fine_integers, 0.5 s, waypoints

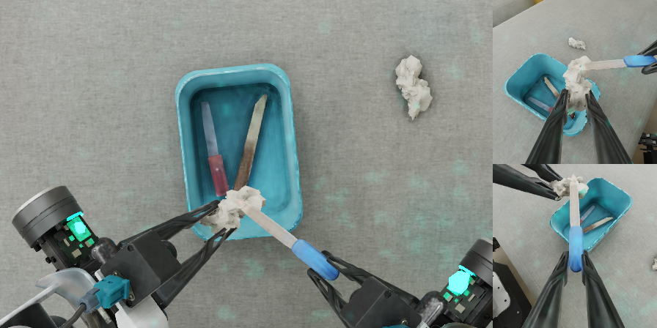R 230 -69 137, 52 59 -61, 75 -66 -1, 12. L 264 10 135, 49 -74 -45, -81 -58 6, 17. Camera 292 -12 707, 2 0 -100, -3 -100 0
22964,-6910,13666,-23119,-10384,-11265,1164,26443,1005,13452,20644,-10182,12226,1665

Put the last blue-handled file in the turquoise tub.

22963,-6914,13659,-23117,-10378,-11268,788,26496,4830,14110,20677,-10184,12259,44
